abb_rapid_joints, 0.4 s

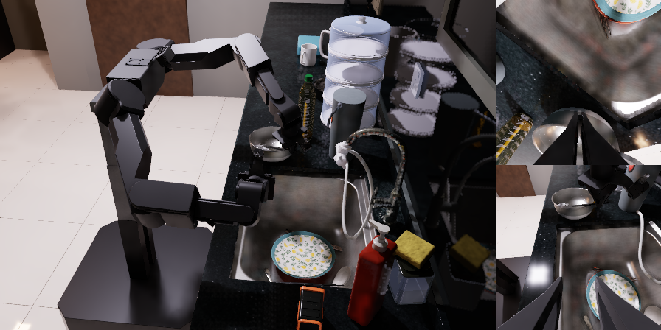R joints -53 55 45 -59 -111 89 70, 443 -322 162, 7 90 -42, 100 -8 -1, 34. L joints 97 6 -115 61 99 13 -81, 530 -53 104, 12 24 -96, -77 -59 -24, 3. Camera 520 -1363 932, -9 82 -56, 99 11 0
T_ROB_R: MoveAbsJ [-53.1,55.2,45.2,-58.8,-111.3,89.1,70.2], vmax, fine, tool0;
T_ROB_R: g_MoveTo 34.1;
T_ROB_L: MoveAbsJ [97.4,5.7,-114.9,61.1,98.9,12.8,-81.0], vmax, fine, tool0;
T_ROB_L: g_MoveTo 3.5;

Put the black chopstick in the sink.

T_ROB_R: MoveAbsJ [-45.1,54.6,34.3,-74.1,-106.0,78.1,64.4], vmax, fine, tool0;
T_ROB_R: g_MoveTo 40.3;
T_ROB_L: MoveAbsJ [98.9,6.8,-113.9,57.2,99.4,9.5,-83.2], vmax, fine, tool0;
T_ROB_L: g_MoveTo 0.0;
